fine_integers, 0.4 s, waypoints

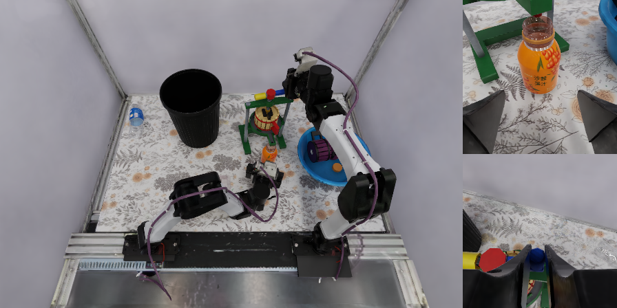R 488 -178 339, 92 32 -23, 32 -95 -2, 18. L 292 -123 75, 96 -29 -4, -29 -96 -2, 86. Camera -177 8 961, 51 1 -86, 1 -100 -1
48804,-17836,33942,-22780,-3636,-17981,1840,29245,-12290,7459,21179,-3296,20343,8594

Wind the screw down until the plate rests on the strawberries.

43177,-15648,33599,-22604,-4306,-17955,0,29254,-12299,7485,21187,-3382,20346,8562
